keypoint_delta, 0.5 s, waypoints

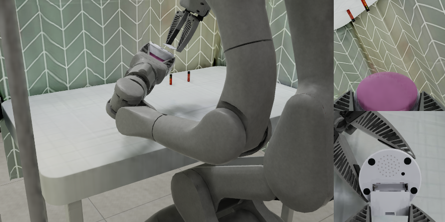R 27 218 1152, -42 91 -7, -58 -20 79, 46. L -21 242 1117, 23 -13 96, -87 -46 15, 80. Camera 427, 0 36 93, 100 -1 0

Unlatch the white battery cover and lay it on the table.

R616605551544508546592532473 L500501500535519495465481507
